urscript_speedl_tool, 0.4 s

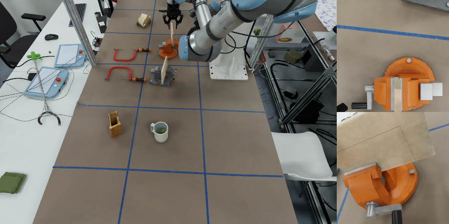R 140 915 1326, -65 68 -34, -6 40 91, 48. L 28 780 1268, 0 100 -1, -100 0 -6, 49. Camera 998, 0 82 57, 100 0 0

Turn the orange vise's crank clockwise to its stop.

speedl(in_tool([0.011, 0.009, -0.035, 0.00, 0.00, 0.00]), a=5) # right
rq_move(114) # right
speedl(in_tool([0.025, -0.001, -0.037, 0.00, 0.00, 0.00]), a=5) # left
rq_move(114) # left
